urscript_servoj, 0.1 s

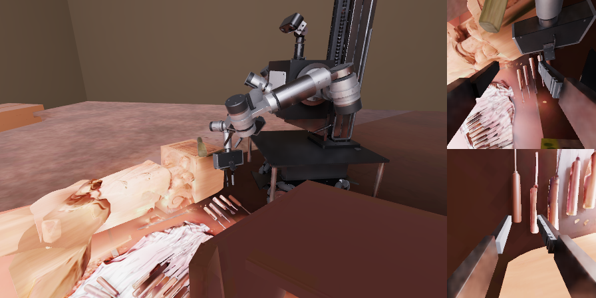R joints 140 -89 -150 -74 51 92 -57, 287 -48 103, -4 19 -98, 91 42 4, 34. L joints -157 -88 -16 121 -45 -100 153, 295 34 353, 40 -36 -84, -91 -29 -30, 50. Camera 436 1045 702, -10 -93 -34, -99 10 0
servoj([2.4425, -1.5551, -2.6151, -1.2873, 0.8858, 1.6130, -1.0006]) # right
rq_move(161) # right
servoj([-2.7341, -1.5278, -0.2726, 2.1139, -0.7866, -1.7435, 2.6726]) # left
rq_move(117) # left

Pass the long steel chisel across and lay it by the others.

servoj([2.4526, -1.5566, -2.6088, -1.2936, 0.8936, 1.6299, -0.9980]) # right
rq_move(160) # right
